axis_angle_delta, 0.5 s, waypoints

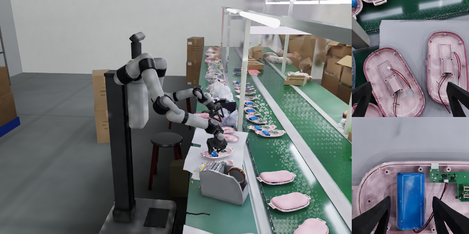R 497 -125 35, -20 38 -90, 88 47 0, 50. L 541 225 116, 66 -13 -74, -20 -98 0, 89. Base. Camera 476 -1765 842, -11 93 -34, 99 12 0

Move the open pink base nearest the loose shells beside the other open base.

right position: 0.1 0.2 0.1; rotation: 0.43 -0.58 0.69 0.2; gripper: 5.4
